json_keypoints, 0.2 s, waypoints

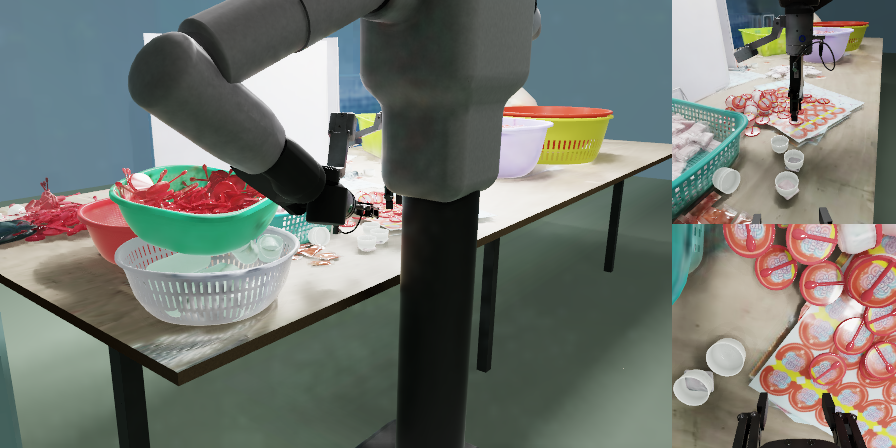R 285 -284 71, -2 1 -100, 20 -98 -1, 51. L 174 8 114, 43 -83 -34, -89 -46 0, 57. Camera -521 867 384, 63 -73 -26, -76 -65 0
{"right": {"points": [286.7, -284.8, 191.5, 277.8, -249.1, 71.8, 291.7, -318.9, 71.1]}, "left": {"points": [122.0, 107.8, 155.2, 140.0, -9.9, 114.0, 208.0, 25.4, 114.0]}}

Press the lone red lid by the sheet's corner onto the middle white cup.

{"right": {"points": [300.1, -322.3, 193.5, 296.8, -286.3, 73.6, 301.2, -357.5, 73.3]}, "left": {"points": [121.3, 107.7, 154.7, 139.1, -10.0, 113.0, 207.9, 25.9, 113.2]}}
